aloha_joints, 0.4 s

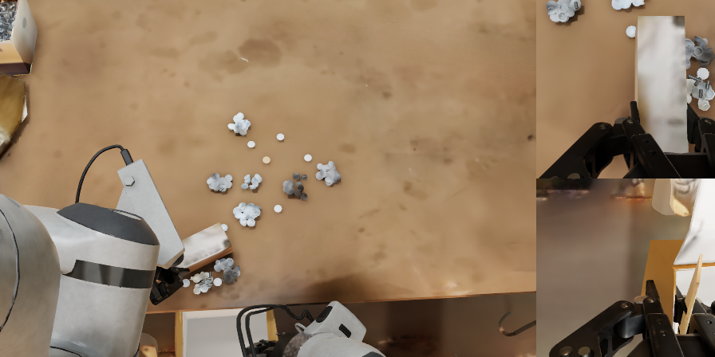R joints -43 -66 133 -145 146 143 -31, 219 22 -106, 26 31 -91, 1 95 32, 14. L joints -14 7 -11 -156 -94 164 -43, 351 148 35, 13 -40 -91, -95 -33 0, 41. Camera 120 37 851, 39 -6 -92, -14 -99 0
[-0.253, 0.120, -0.185, -2.731, -1.646, 2.869, -0.754, 0.47, -0.749, -1.149, 2.324, -2.532, 2.550, 2.497, -0.540, 0.16]

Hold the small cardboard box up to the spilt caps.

[-0.287, 0.076, -0.225, -2.788, -1.780, 2.881, -0.690, 0.01, -0.739, -1.147, 2.330, -2.554, 2.574, 2.486, -0.557, 0.16]
